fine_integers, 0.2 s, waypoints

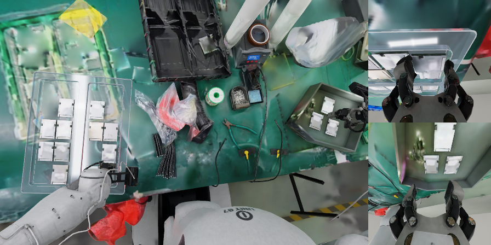R 369 -563 142, 0 0 -100, -33 -94 0, 75. L 162 363 22, 0 0 -100, -100 7 0, 72. Camera 292 199 970, 8 -15 -99, -2 -99 15
36941,-56280,14151,-30930,5327,26,7508,16225,36272,2237,-21444,22926,-34,7210

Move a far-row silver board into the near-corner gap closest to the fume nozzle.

36939,-56297,14111,-30874,5268,52,7552,16148,36154,1557,-21427,22993,18,5802
